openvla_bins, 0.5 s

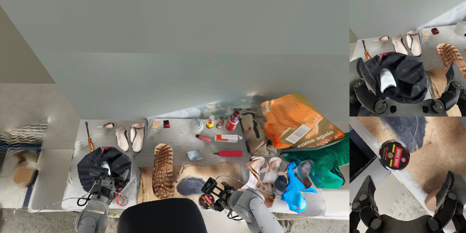R 191 357 1153, -32 17 93, 60 -72 33, 110. L -259 209 1097, 17 -74 66, 99 15 -8, 126. Camera 1281, 0 -45 -89

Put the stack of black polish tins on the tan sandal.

116 137 131 118 128 112 223 128 128 128 128 128 128 255
